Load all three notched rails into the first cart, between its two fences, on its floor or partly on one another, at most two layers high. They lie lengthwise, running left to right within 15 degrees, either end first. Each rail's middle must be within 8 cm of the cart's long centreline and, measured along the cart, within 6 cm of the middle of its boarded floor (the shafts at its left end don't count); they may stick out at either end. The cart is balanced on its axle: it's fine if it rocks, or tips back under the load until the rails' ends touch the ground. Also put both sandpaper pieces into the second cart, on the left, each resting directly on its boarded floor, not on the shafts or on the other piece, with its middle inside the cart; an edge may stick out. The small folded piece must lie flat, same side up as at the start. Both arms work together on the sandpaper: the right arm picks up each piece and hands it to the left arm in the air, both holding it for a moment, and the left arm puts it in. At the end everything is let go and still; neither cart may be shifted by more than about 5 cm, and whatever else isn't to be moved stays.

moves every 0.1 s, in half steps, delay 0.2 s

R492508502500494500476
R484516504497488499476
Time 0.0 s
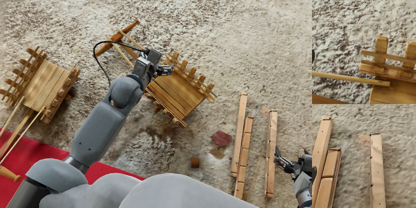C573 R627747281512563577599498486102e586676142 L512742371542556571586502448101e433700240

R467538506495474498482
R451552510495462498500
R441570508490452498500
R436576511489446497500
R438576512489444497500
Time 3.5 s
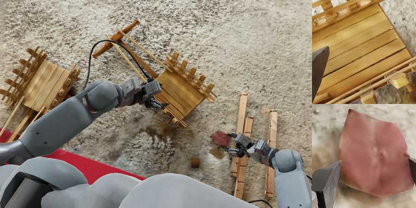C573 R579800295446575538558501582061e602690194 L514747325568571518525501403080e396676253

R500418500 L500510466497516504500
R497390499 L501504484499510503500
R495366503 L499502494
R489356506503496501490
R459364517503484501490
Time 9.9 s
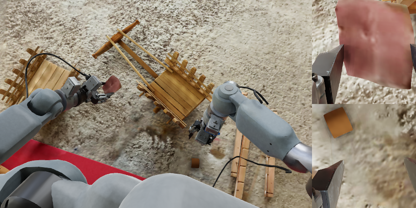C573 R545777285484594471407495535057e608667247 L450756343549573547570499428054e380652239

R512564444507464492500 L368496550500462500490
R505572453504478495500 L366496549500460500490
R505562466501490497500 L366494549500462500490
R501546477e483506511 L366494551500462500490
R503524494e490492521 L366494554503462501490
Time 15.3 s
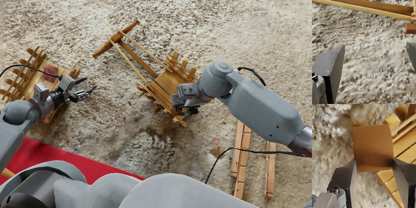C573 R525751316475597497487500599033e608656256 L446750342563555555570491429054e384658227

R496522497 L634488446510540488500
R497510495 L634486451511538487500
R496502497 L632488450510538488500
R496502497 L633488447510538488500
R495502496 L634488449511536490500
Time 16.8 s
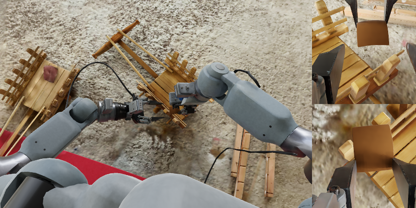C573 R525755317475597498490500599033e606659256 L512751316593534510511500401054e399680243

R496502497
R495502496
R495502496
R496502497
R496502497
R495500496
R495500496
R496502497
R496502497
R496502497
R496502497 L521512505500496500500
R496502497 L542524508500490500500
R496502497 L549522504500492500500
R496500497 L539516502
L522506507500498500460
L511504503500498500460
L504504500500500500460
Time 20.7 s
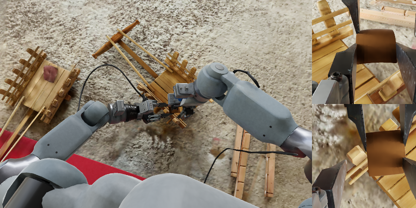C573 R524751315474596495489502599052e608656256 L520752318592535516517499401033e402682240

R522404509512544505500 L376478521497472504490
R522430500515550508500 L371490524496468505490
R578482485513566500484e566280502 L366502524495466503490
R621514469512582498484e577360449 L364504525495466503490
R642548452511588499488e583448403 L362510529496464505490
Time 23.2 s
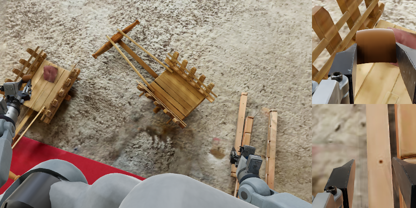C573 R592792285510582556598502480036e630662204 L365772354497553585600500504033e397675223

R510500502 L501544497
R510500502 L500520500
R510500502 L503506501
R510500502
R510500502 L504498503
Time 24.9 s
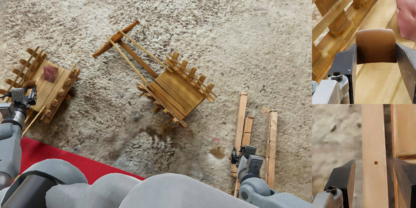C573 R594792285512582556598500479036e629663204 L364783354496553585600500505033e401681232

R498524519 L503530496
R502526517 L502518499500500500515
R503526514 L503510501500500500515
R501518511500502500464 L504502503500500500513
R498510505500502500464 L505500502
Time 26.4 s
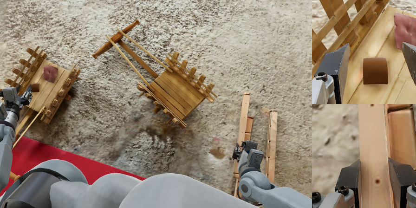C573 R596786289514583554597498477024e631660204 L363764347495554584600500506046e395671217

R457370531505488504490 L512440485
R437380548504478503490 L509460491
R413410567502466504490 L507482496
R399436579501460502490e496510540 L504492500
R392462587501456502490e485528557 L505498502
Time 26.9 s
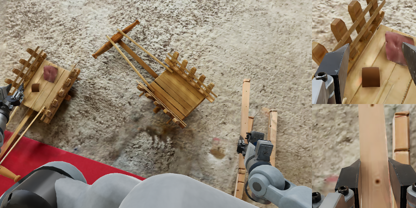C573 R588761294508583555599499488024e636650200 L364751343496553584600500505046e392661207

R390478588501456502490 L505498502
R398492586500456500490 L505498502
R401494587500456500490 L504498500
R399496584497456499490 L504500500
R402496584499456498490
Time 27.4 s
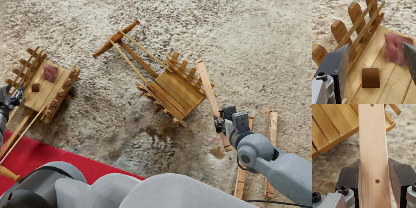C573 R560754314484584553596500528024e632654217 L365750344496553585600500505046e392661207

R403504586499454498490
R408516583499454498490
R434552568499458498490
R459586551498460496490
R492600524497472495490e438514559
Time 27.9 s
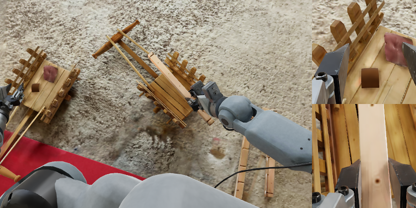C573 R531757335462584539573502568024e619655245 L365750343496553585600500505046e392661207

R509588513498484496490
R513562504499490498490
R505542497497494499490
R500518500
R496504500
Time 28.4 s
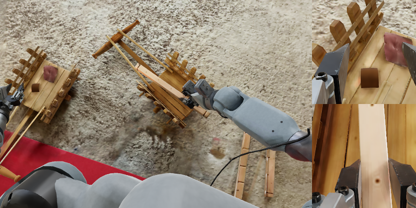C573 R530776338458585531561501579024e607658256 L365750343496553585600500505046e392661207

R495500498
R494500497
R494500497
R494500497
R495500498
R495500498
R495500498
R495500498
R495500498
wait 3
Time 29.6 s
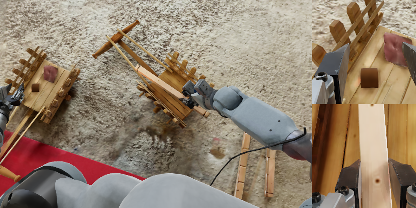C573 R530777338458585531561502579024e606659256 L365750343496553585600500505046e392661207

R500518500
R500538500
R503544496
R506536499
R507522501502500499514
R505512502501500497508e497516490
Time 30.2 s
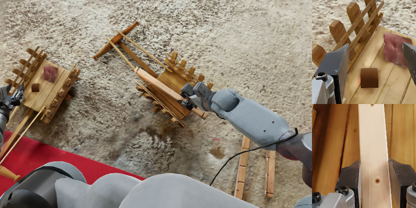C573 R529783338457585531561502580024e603662256 L365750343496553585600500505046e392661207

R507508496499502498506e501514488
hold
R505500502
hold
R504478498
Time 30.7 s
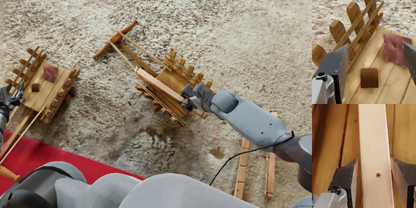C573 R530785338457585531561501580032e603663255 L365750343496553585600500505046e392661207

R507456496
R529446469502514499500
R548446439503526501500e587492415
R558470403501532502518e586506383
R555486393502534504518
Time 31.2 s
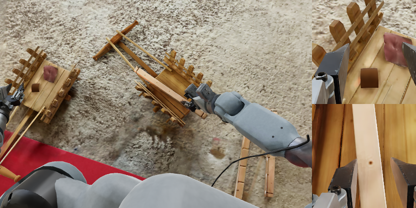C573 R537777332462585536569500573032e612661246 L365750343496553585600500505046e392661207

R556500386500536504513
R562506389500538504500
R563508391502538504500
R565510390501538502500
R567512389501538502500e516500384
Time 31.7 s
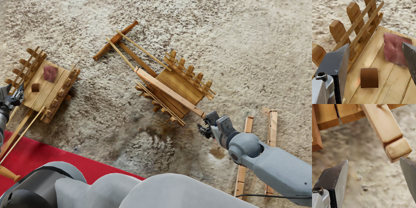C573 R556777306476584549589499545049e627662217 L365750343496553585600500505046e392661207

R568512393501538502500e511496386
R570514392501540502500
R571512394501540502500
R572514391498538501500
R575514392500538500500
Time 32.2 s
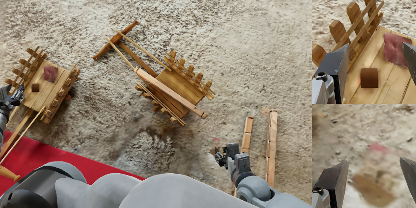C573 R574780280494582556599500511049e631659191 L365750343496553585600500505046e392661207

R574514394500538500500e497478429
R573518393500536500500e494480436
R561534435500528500500
R549552473497518499500
R530542509502508499500
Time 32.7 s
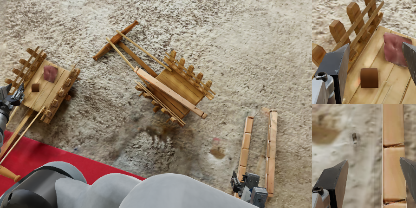C573 R592785256511582556598501479049e631656178 L365750343496553585600500505046e392661207

R516532514
R508518507
R506506503
R505500502
hold
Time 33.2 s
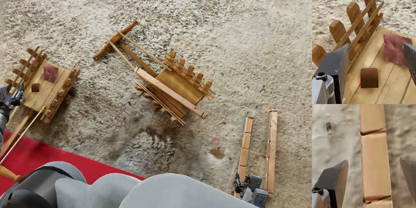C573 R595792258513582556597501476049e629660179 L365750343496553585600500505046e392661207

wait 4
R504514512
R507528521
R507528523
R509524518
R506516511499500498460
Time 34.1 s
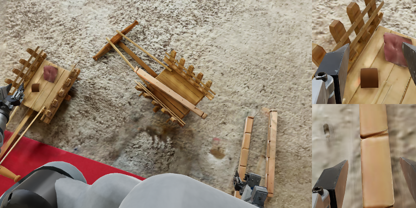C573 R596796261513582556597501476049e627662180 L365750343496553585600500505046e392661207

R504508507499500498460
R502502504500500500461
R501502502500500500473
R501502502500500500473
R501502502500500500473
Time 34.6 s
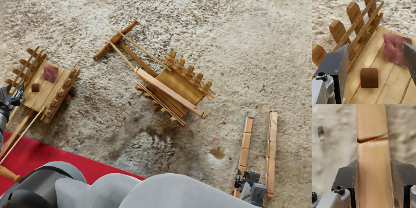C573 R596798262513582556597500476028e627663181 L365750343496553585600500505046e392661207

R501482502500498500490
R501464502500496500490
R500422504500490500490
R496392505500486500490
R493368508503484501490
R487358509501484502490e527398452
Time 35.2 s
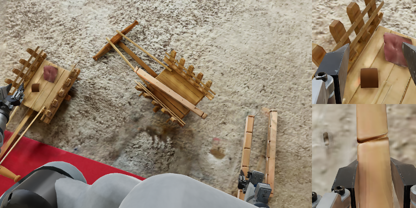C573 R598785261511583555598499482028e631654178 L365750343496553585600500505046e392661207

R479358520501480502490e517402455
R470360533504476503490
R445396567501468502490
R428426600501462502490
R416464620504460503490
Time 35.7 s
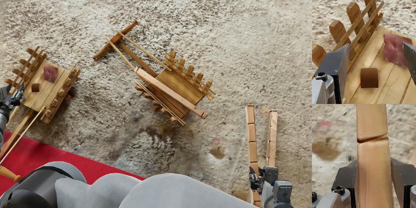C573 R593755266499584554600499502028e636636173 L365750343496553585600500505046e392661207

R423492621504464498490
R424512618502466499490
R426518619500466500490
R431522619499468498490e477576609
R433524618501468497490e473562618
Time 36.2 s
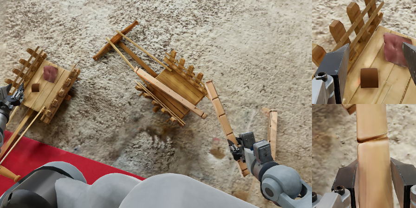C573 R572752292481584551594501533028e635649187 L365750343496553585600500505046e392661207

R432524616502468499490
R434526615499468498490
R434528615498466496490
R436526616498468496490
R440534614499470498490
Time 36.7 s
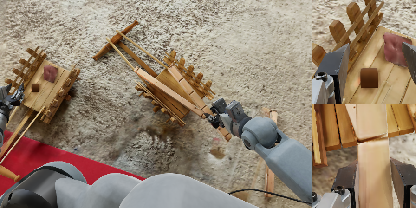C573 R549759323465584540577502564028e625662222 L365750343496553585600500505046e392661207

R439542613499470498490e416488642
R465562581500480496490e422498606
R494578553500490496490
R511574517
R510554502
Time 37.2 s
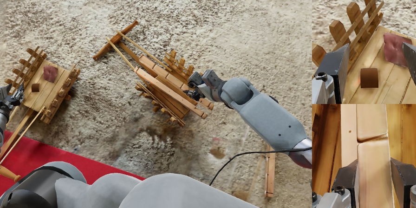C573 R534770345456584532561501579028e609664249 L365750343496553585600500505046e392661207

R506526499
R499510498
R496502497
R496500497
hold
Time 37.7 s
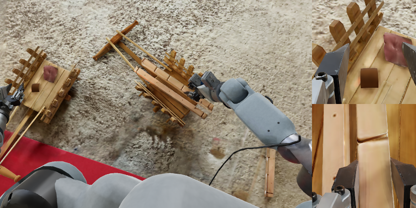C573 R536777346457585531561502579028e603666252 L365750343496553585600500505046e392661207

R496500497
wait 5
R500522500
R501540502
R501546497
R504536498
R503520501499500498514
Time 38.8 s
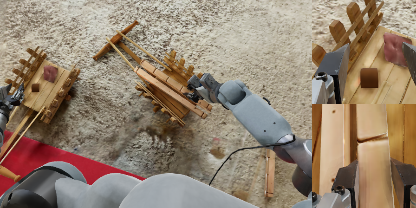C573 R535782345457585531561502579028e601668253 L365750343496553585600500505046e392661207

R503510501499500498508
R500502500500500500506
hold
hold
hold
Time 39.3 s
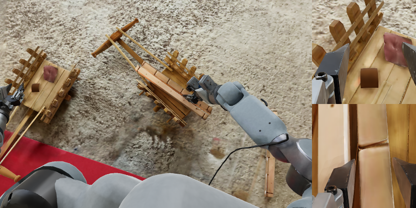C573 R535785346457585531561501579036e599669253 L365750343496553585600500505046e392661207

R503480496
R506458495
R535444475503512501500
R558444452503522501500e588492414
R577470422501526502514e586502388
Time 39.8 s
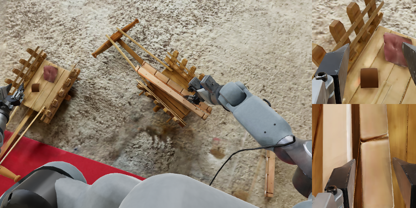C573 R539778344459585533564501577036e606668247 L365750343496553585600500505046e392661207

R572484413502528504514
R578498408502530504511
R582504410502530504500
R583508412501532502500
R586508413503532501500
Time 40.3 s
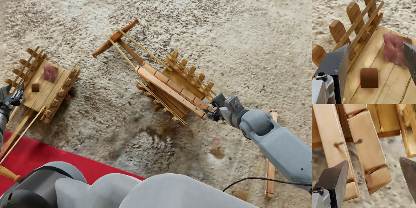C573 R563776323469584544582500557049e623666220 L365750343496553585600500505046e392661207

R586508413503532501500
R589510411501532502500
R588510414501532502500
R593512414501532502500e508478410
R592512412501532502500e503476415
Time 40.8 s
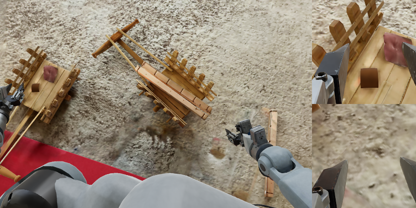C573 R587779301484583553595500530050e630661196 L365750343496553585600500505046e392661207

R595514410501534502500
R596514412502532499500
R596514412500532500500
R595514413500532500500
R598516416501530497500
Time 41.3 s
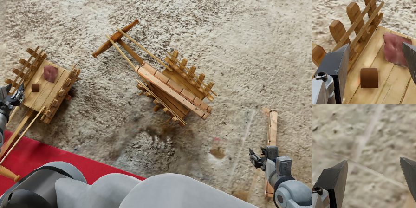C573 R611781279499582557600501501050e632654179 L365750343496553585600500505046e392661207

R575536450499522498500
R557552484500516500500e482536496
R529542512501508502500e479544504
R517534511
R510516511
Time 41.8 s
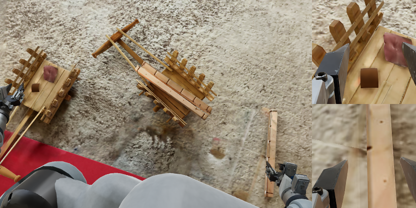C573 R627790269509582557599501483050e631653174 L365750343496553585600500505046e392661207

R504506507
R505500504
R503498505
R503498505
R503498505
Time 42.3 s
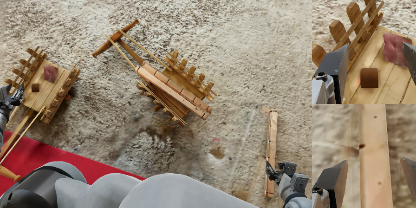C573 R628792270509582556599501483050e629657175 L365750343496553585600500505046e392661207

R503498505
R503498505
R503498505
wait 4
R501514511
R504530521
R504530521
R509524513
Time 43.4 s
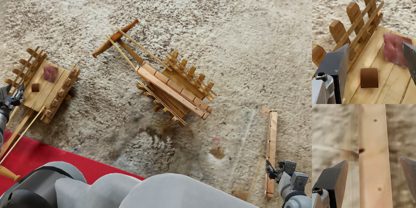C573 R628793272509582557599501483050e629658176 L365750343496553585600500505046e392661207

R505516506499500498460
R502510504499500498460
R502506499500500500461
R500504496500500500471
R500502496500500500471
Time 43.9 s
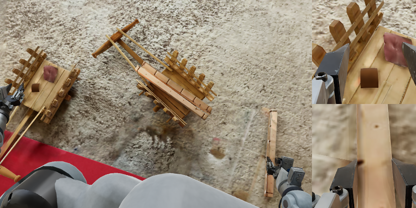C573 R629797275509582557599501483030e627663179 L365750343496553585600500505046e392661207

R500502496499500498471
R501482497
R499462498
R497420499
R496390502
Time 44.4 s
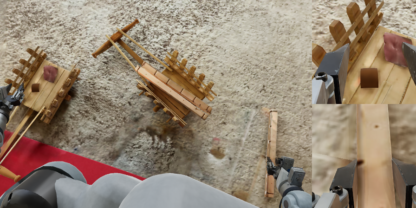C573 R630794275510582556599500483030e629658177 L365750343496553585600500505046e392661207

R490368507
R480362513501496502490
R449370537504486503490
R426386556503480501490e506462486
R395422572501472502490e497510504
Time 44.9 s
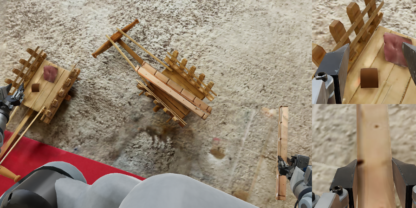C573 R628765276508583556599499486030e634643172 L365750343496553585600500505046e392661207

R387448581503468501490
R379476583501466502490
R383484587501466502490
R384492585501466502490
R389496582500466500490
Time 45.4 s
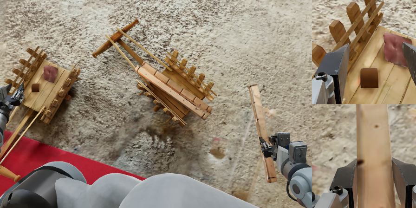C573 R600754295492583555599500515030e633648178 L365750343496553585600500505046e392661207

R387498583499466498490
R387496583500466500490
R387496583498466501490
R393500580497466499490
R392498583499466498490e478508631
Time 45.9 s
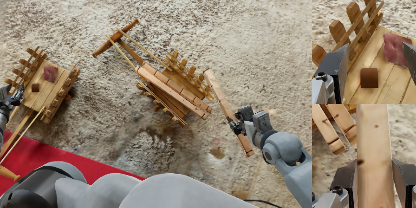C573 R570754315475584548589501545030e628663201 L365750343496553585600500505046e392661207

R393500580499468498490e473494635
R395502581499466498490
R395502581499466498490
R402520580499470498490
R407536577499472498490
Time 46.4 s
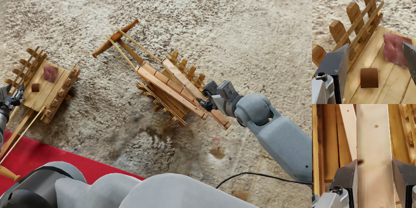C573 R540753335462585537571502570030e619665232 L365750343496553585600500505046e392661207

R450568546498484496490e435494583
R490588523499494498490e452506543
R517580502
R510554497
R501524497
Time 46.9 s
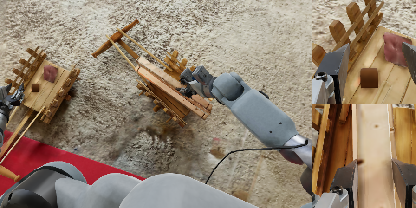C573 R527765345457585531560501580030e605665251 L365750343496553585600500505046e392661207

R496508497
R496502497
R496502497
R496502497
R496502497
R496502497
R498502496
hold
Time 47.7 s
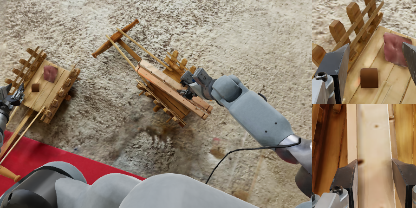C573 R528770346457585531561501580030e603667252 L365750343496553585600500505046e392661207

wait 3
R500520500
R500540500
R501546497
R504536498
R504522500499502498516
R505514497499502498516
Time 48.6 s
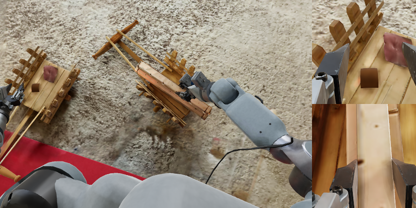C573 R527777346457584531560502580030e600669252 L365750343496553585600500505046e392661207

R503510494499500498514
R504504498
hold
hold
R504480500
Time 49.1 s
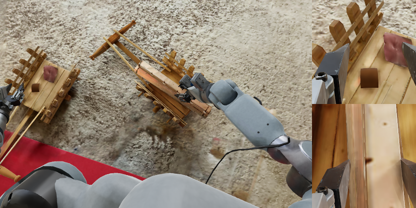C573 R527778345457585531561501580045e600670252 L365750343496553585600500505046e392661207

R504460500
R518426491
R529402483
R551402467e585440465
R558410456e585436456
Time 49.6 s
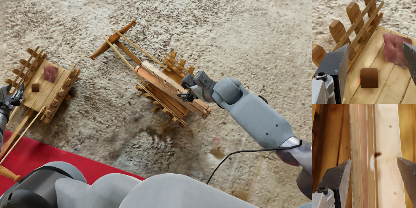C573 R532767342458586530561502579045e608665248 L365750343496553585600500505046e392661207

R559434454
R544448459
R524464472
R515476485
R504486495e511478503
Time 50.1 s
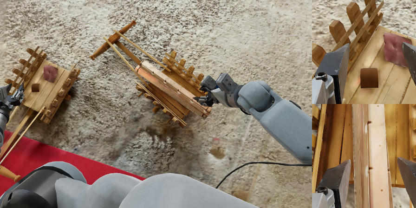C573 R545752332458585531561501579045e623654239 L365750343496553585600500505046e392661207

R503492501e506480508
R504498503
hold
hold
hold
